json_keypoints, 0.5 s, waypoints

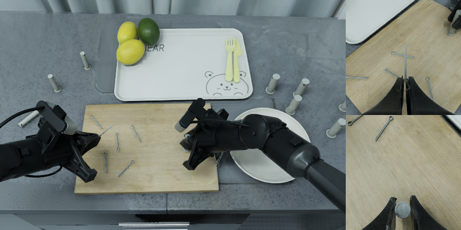R 320 -9 58, 28 56 -78, 87 -49 -4, 13. L 277 182 139, 54 -51 -67, -69 -72 -1, 2. Camera 5 11 705, 51 2 -86, 3 -100 -1
{"right": {"points": [286.3, -77.0, 151.3, 305.4, -1.4, 58.7, 334.0, -17.4, 57.3]}, "left": {"points": [212.3, 243.1, 219.5, 269.5, 173.7, 139.3, 284.6, 189.4, 139.5]}}

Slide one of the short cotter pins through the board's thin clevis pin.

{"right": {"points": [290.9, -76.9, 149.4, 320.3, -5.6, 57.0, 337.7, -15.5, 57.1]}, "left": {"points": [212.4, 243.2, 219.5, 270.1, 174.3, 139.3, 283.9, 188.8, 139.4]}}
